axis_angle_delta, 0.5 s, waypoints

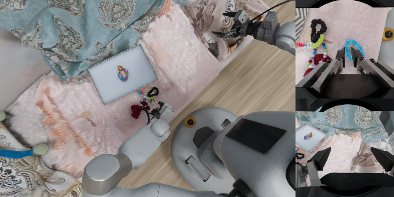R 426 -339 280, 81 20 -55, 25 -97 1, 98. L 323 95 19, 18 -32 -93, -98 -16 -14, 18. Camera 318 197 1143, 9 -8 -99, -69 -72 0

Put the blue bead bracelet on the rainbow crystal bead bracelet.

left position: 0.3 -0.2 -0.4; rotation: -0.37 0.11 0.92 0.3; gripper: 0.0
